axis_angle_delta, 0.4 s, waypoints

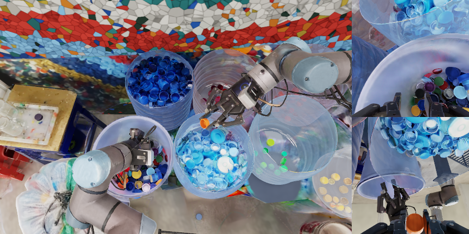R 515 -104 376, -30 83 -47, -95 -30 7, 28. L 533 98 229, 36 -36 -86, -86 23 -45, 40. Camera 299 41 1005, 37 -9 -92, -23 -97 0

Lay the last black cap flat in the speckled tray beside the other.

right position: 1.1 -5.9 0.9; rotation: -1.00 0.03 -0.07 10.6; gripper: 0.0
left position: 2.0 0.4 -5.7; rotation: 0.07 0.51 0.86 32.6; gripper: 4.0
